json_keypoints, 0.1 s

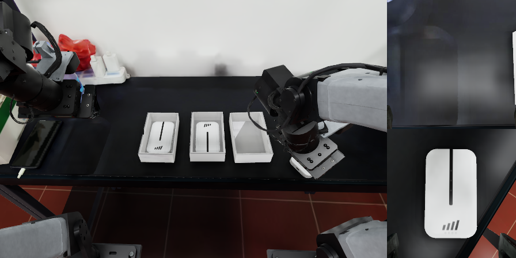R 222 -223 68, 27 -40 -87, -84 -54 0, 84. L 264 282 157, 48 1 -88, 0 -100 -1, 97. Camera -94 -8 519, 65 6 -76, 4 -100 -4
{"right": {"points": [190.0, -174.0, 173.3, 265.6, -194.2, 68.5, 178.2, -251.0, 68.2]}, "left": {"points": [206.7, 281.1, 262.7, 264.3, 223.4, 156.8, 263.7, 340.7, 157.6]}}

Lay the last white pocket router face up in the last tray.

{"right": {"points": [187.8, -176.8, 168.6, 263.5, -199.1, 64.0, 174.9, -255.8, 64.9]}, "left": {"points": [206.6, 281.1, 262.7, 264.1, 222.9, 156.8, 263.6, 341.1, 157.5]}}
